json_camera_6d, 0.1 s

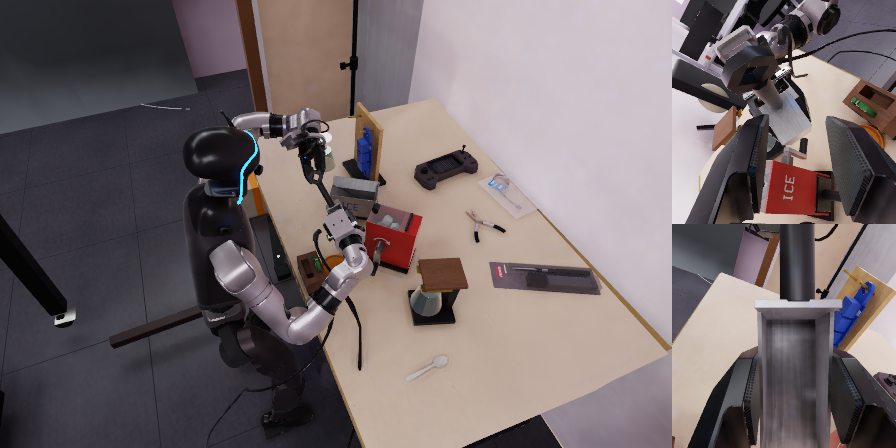R 4 -26 1014, -28 -68 68, 88 -47 -11, 36. L -51 -117 1006, 13 92 -36, -66 35 66, 36. Camera 965, 0 -64 -77
{"right": {"position": [0.004, -0.026, 1.014], "rotation": [-0.393, -0.563, -0.727, 0.875, -0.471, -0.108], "gripper": 0.036}, "left": {"position": [-0.051, -0.117, 1.006], "rotation": [-0.738, -0.149, -0.658, -0.662, 0.351, 0.663], "gripper": 0.036}}

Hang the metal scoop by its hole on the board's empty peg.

{"right": {"position": [-0.010, -0.028, 1.023], "rotation": [-0.027, -0.565, -0.825, 0.942, -0.291, 0.168], "gripper": 0.000}, "left": {"position": [-0.042, -0.108, 1.009], "rotation": [-0.501, -0.415, -0.760, -0.852, 0.391, 0.348], "gripper": 0.036}}
